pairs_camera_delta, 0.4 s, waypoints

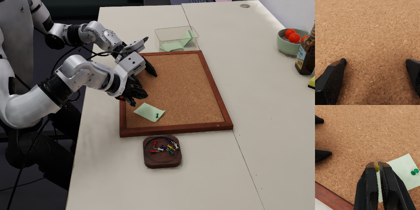R -38 -30 802, 64 20 74, 56 53 -64, 6. L -33 -80 916, 71 70 -3, -55 53 -64, 73. Camera 549, 0 -77 -64

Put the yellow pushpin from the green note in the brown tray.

R: position x=+5 y=+50 z=-77 rotation rx=-1.1 ry=+16.1 rz=+20.0 grip=-6 | L: position x=-6 y=+7 z=+9 rotation rx=+1.4 ry=-1.6 rz=+1.9 grip=-1
